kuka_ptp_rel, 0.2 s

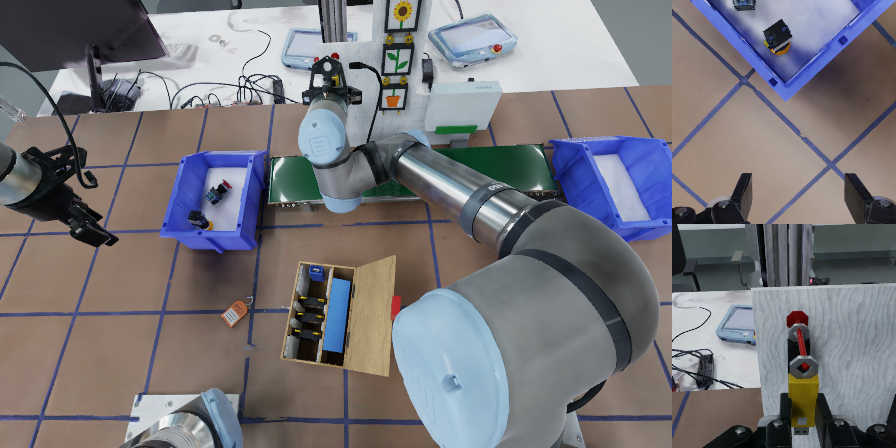R joints 114 -50 82 -182 -114 13, 784 4 276, 88 -4 -47, -5 -100 0, 19. L joints -60 -82 -109 -78 90 77, 436 472 270, 0 0 -100, -71 -71 0, 68. Camera 183 -26 814, 41 5 -91, -1 -100 -6

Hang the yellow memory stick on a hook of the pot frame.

R: PTP_REL {A1 0.15, A2 -0.43, A3 0.73, A4 -0.27, A5 -0.13, A6 0.07}
R: GRIP(7.5)
L: GRIP(67.5)
